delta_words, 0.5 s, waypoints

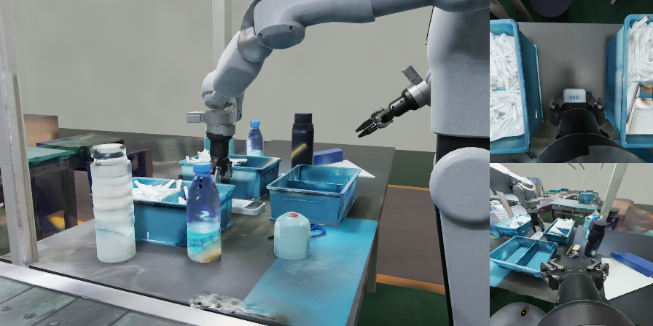R 343 181 1350, -80 58 15, 17 -3 99, 102. L -74 337 1143, -5 100 2, 39 0 92, 74. Camera 352, 0 20 98, 100 0 0

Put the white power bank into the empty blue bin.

L up 24 tipaway 1 cw 1 close 41
